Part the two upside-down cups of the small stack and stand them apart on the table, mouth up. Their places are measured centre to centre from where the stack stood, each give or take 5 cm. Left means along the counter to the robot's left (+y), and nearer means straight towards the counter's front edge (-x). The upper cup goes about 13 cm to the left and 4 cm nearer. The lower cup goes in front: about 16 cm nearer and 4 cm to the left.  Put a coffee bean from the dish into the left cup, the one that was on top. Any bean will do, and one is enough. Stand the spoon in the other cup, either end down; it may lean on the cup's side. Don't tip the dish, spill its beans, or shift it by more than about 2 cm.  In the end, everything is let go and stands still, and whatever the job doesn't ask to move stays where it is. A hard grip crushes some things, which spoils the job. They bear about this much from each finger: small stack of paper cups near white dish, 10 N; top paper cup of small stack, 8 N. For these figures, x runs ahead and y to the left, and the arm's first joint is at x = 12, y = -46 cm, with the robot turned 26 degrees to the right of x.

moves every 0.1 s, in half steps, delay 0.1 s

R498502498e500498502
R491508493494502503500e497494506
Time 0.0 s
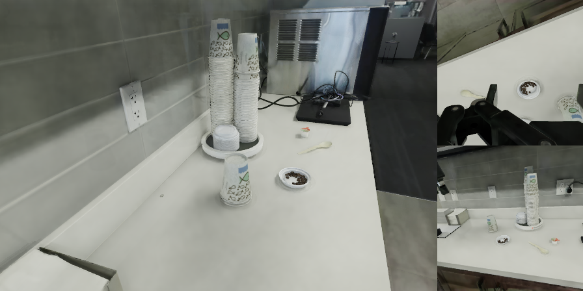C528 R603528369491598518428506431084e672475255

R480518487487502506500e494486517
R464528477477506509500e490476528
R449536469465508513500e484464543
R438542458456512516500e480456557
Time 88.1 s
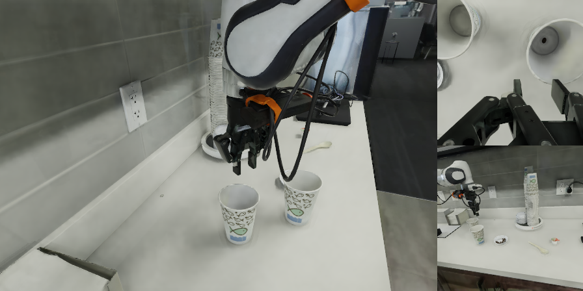C528 R513580375501600504414503450036e596466301

R551498562510540497500
R544500552510534497500
R546502558510536499500
R550506566512540496500
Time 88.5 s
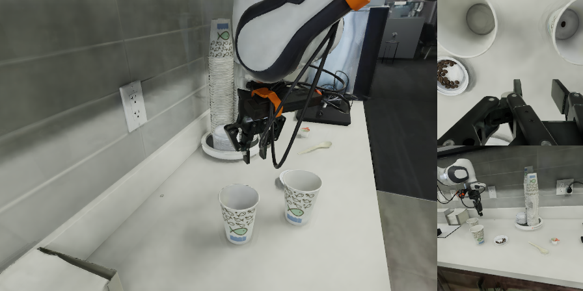C528 R519579382503600506406505466036e597466302

R542508557512534496500
R546510566514538496500
R548512572514540496500
R539512565514534496500
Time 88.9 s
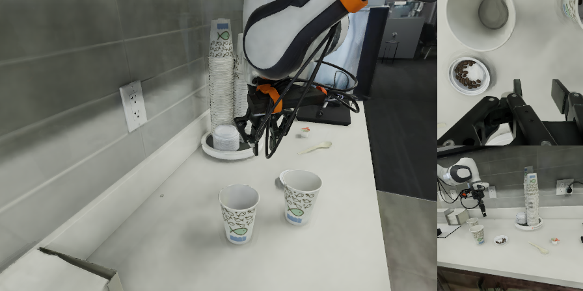C528 R526579391506599509402507484036e596466302

R542514571514538496500
R545516579514542498500
R534514568514536498500
R535516576514538500500
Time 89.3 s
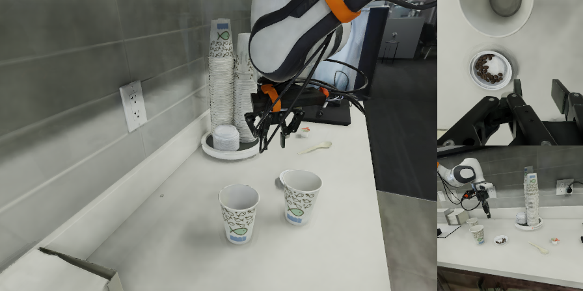C528 R534581399510599511401510502036e593468303

R536516582516542500500
R528514573514534500500
R533516580514538500500
R536520584516542500500
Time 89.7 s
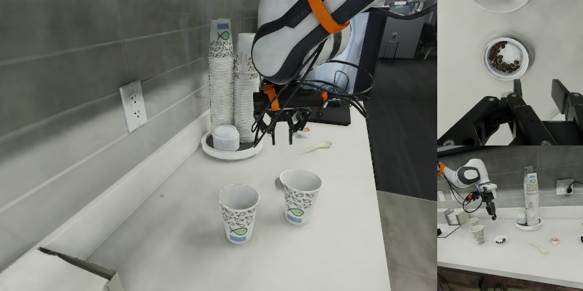C528 R540582407513598513402510520036e589471304

R528518573514536500500
R533520578516538498500
R536524584516540498500
R528520573514534498500
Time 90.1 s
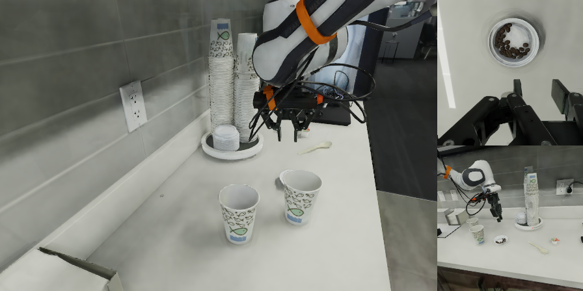C528 R546585416516598515408509538036e584475307

R535524578514538498500
R538528582514542498500
R530524569512536498500
R534530572512538498500
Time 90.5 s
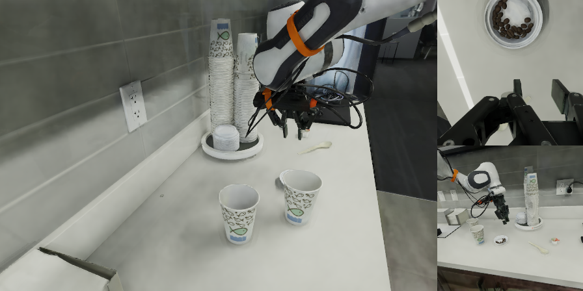C528 R552588426520597517417508555036e579481310

R536536574512542498500
R527532563510534499500
R532540568510538497500
R532544572510542499500
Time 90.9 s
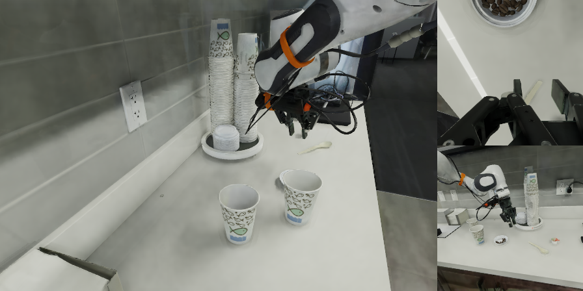C528 R559591434524596517428506569036e575487314

R525540561508534499500
R529546567510536499500
R532552568510540499500
R522546559508536499500
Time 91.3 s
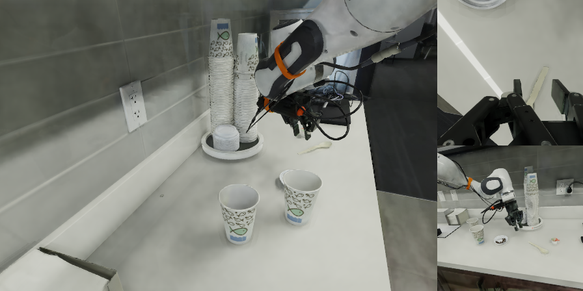C528 R564596441528595516442503581036e571494320

R525552561508530499500
R522554559506524499500
R520554556506520501500
R517548550504516501500
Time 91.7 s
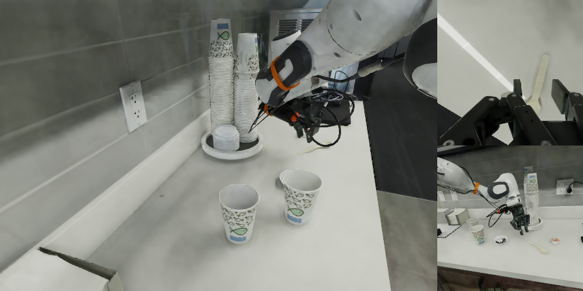C528 R569603448531594515453502588036e569502326

R512544543502512502500
R507538537502508502500
R502534532503504504500
R502530526
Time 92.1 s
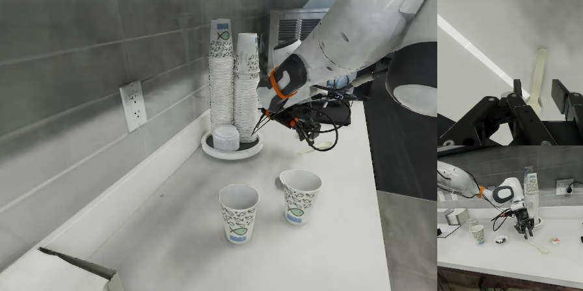C528 R572608452532593514456501590036e569506331

R499526524
R499524524
R502524526
R502526528
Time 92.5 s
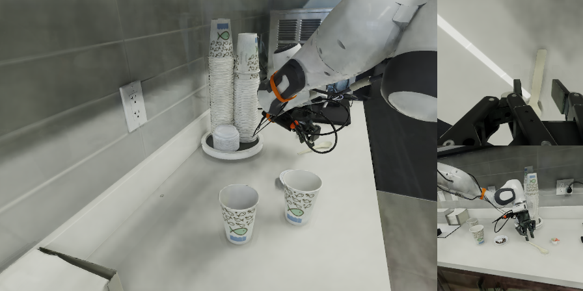C528 R573610453532594514457502590036e569508332

R502522526
R499518522
R497514521
R495512519
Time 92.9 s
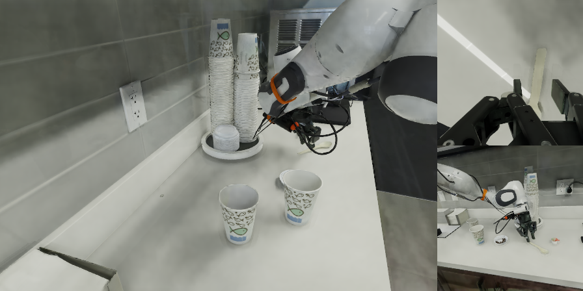C528 R574612454533594513457502590036e569509334

R495510519
R495510519
R496510517
R498508512
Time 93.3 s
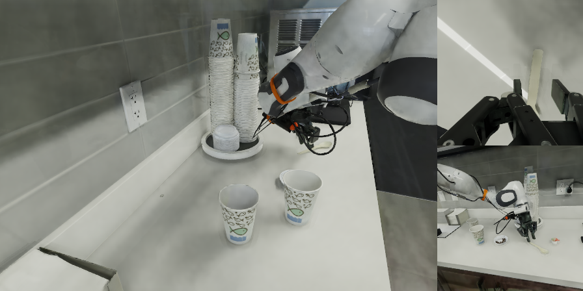C528 R573612456531594514457500590036e569510334

R499504508
hold
hold
hold
